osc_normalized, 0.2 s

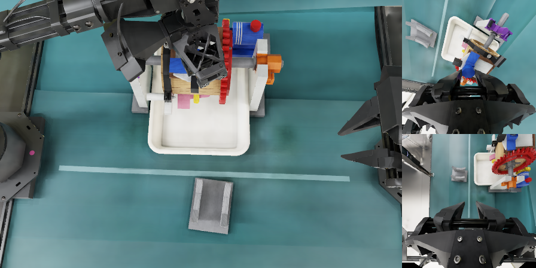R -19 -219 254, 1 57 -82, 100 0 1, 32. L 128 25 248, 9 -1 -100, 89 45 7, 33. Camera -176 0 785, 30 2 -95, 3 -100 -1

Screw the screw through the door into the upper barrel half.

[0.000, 0.000, 0.000, 0.000, 0.000, 0.000, 0.05, -0.003, -0.002, -0.002, 0.000, 0.000, 0.000, -0.45]
